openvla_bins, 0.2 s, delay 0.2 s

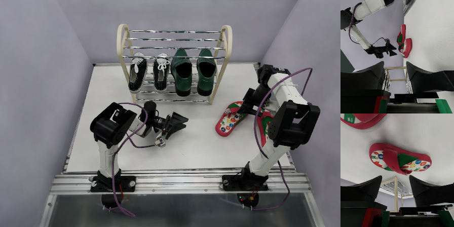R 380 -40 881, 0 52 85, -51 73 -45, 88. L 69 52 833, 94 31 -12, -4 45 89, 70. Camera 855, 0 -50 -86

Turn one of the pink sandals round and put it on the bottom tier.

128 134 138 128 128 128 255 128 129 129 127 127 128 203
